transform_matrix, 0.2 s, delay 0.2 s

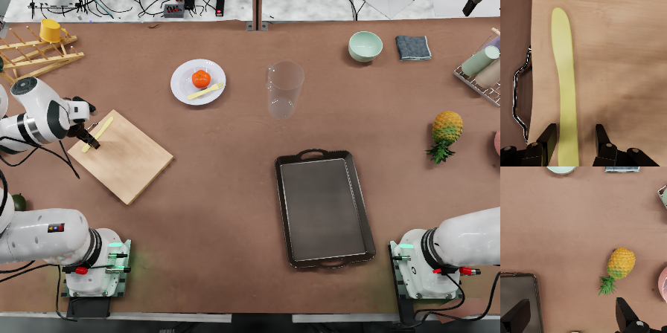R 520 -545 477, -10 1 -99, 8 -100 -2, 89. L 389 628 27, 0 -1 -100, -54 -84 1, 45. Camera -89 14 1026, 36 2 -93, 0 -100 -2
right matrix: 0.992 0.081 -0.101 0.520 0.082 -0.997 0.011 -0.545 -0.100 -0.019 -0.995 0.477; gripper: 0.089
left matrix: 0.839 -0.544 -0.005 0.389 -0.544 -0.839 -0.009 0.628 0.001 0.010 -1.000 0.027; gripper: 0.045

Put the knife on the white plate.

left matrix: 0.839 -0.544 -0.002 0.390 -0.544 -0.839 -0.009 0.628 0.003 0.009 -1.000 0.027; gripper: 0.041
